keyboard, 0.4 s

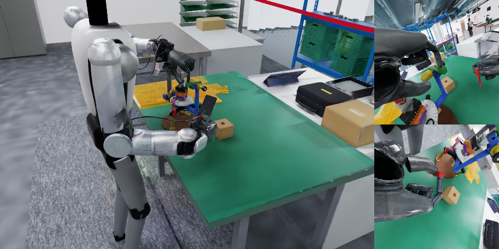R 56 606 1075, -38 12 92, 88 35 32, 11, tips 60 135 56, 40 126 139, 26 100 68, 2 107 72, -20 113 68. L -12 499 1222, 31 91 -27, -57 41 72, 41, tips 54 -121 96, 5 -137 150, -8 -97 68, -29 -99 69, -49 -97 67. Camera 768, 0 51 86, 100 0 0

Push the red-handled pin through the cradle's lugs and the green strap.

R> d4 r9 w7 i6 e2 j5 x11 L> z4
